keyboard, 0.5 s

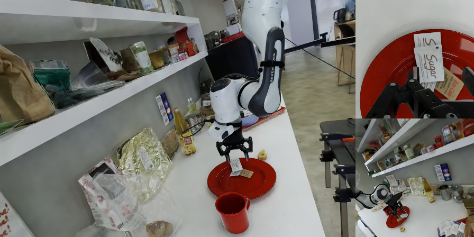R 109 465 717, 1 98 21, 97 4 -22, 60. Camera 525, -10 29 95, 95 31 0

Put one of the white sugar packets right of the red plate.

> a10 r1 s5 i1 q5 l1
